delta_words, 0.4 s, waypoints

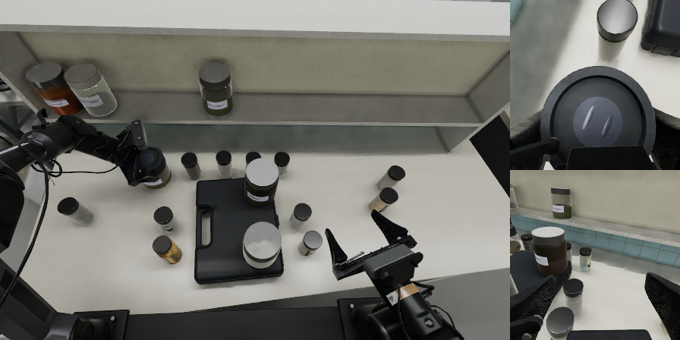R 218 502 170, -32 19 93, 93 -12 35, 100. L -273 617 383, 44 87 21, 36 4 -93, 86. Camera 694, 3 86 52, 100 -3 0

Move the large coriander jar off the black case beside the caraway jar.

R right 0 L right 5 down 8 near 6 tipnear 2 tipright 2 close 41
